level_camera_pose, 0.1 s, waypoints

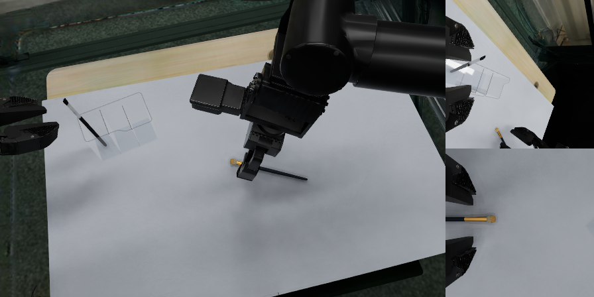R 48 672 283, -17 98 6, 25 -1 97, 44. L -295 551 299, 66 54 52, 67 -12 -73, 34. Camera 718, 0 91 41, 100 0 0
R512668321483598506525499597044 L426638325566554552567488427034

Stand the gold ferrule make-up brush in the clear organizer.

R511675320483599505525500597043 L421636320566555552567488427035
